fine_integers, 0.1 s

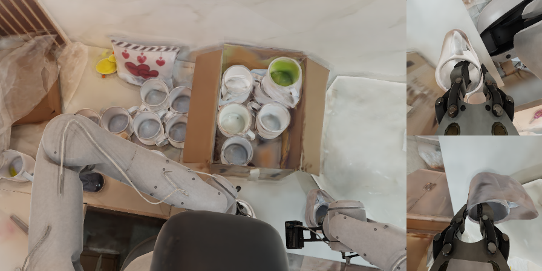R 220 -313 85, -2 -12 -99, 98 20 -4, 20. L 186 -58 85, -16 -27 -95, -87 50 0, 20. Camera 180 18 1228, 20 3 -98, 17 -99 0
21952,-31319,8455,19426,23822,-1683,2048,18640,-5794,8534,14288,-24688,2315,1984

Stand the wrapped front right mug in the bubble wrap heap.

21953,-31321,8457,19441,23820,-1678,0,18465,-5888,8383,14204,-24696,2293,0
